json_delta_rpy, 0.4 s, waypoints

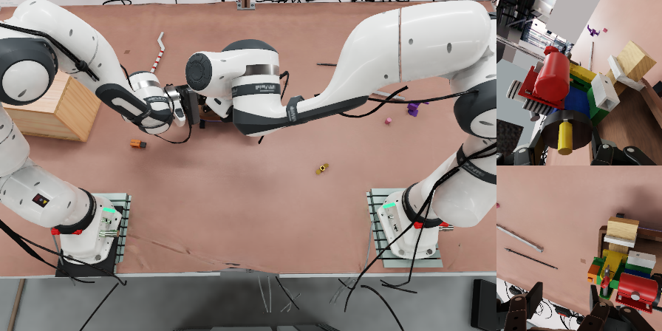R 316 -40 289, 46 -39 -80, 11 92 -38, 58. L 417 74 160, 39 -90 -22, -50 -1 -86, 56. Camera -225 8 1027, 37 -1 -93, -2 -100 0

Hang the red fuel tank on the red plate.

{"right": {"position": {"x": 22.8, "y": -1.4, "z": -0.3}, "rotation": {"roll": 12.2, "pitch": 8.3, "yaw": -17.5}}, "left": {"position": {"x": 0.1, "y": 0.1, "z": 0.0}, "grip": 0.18}}
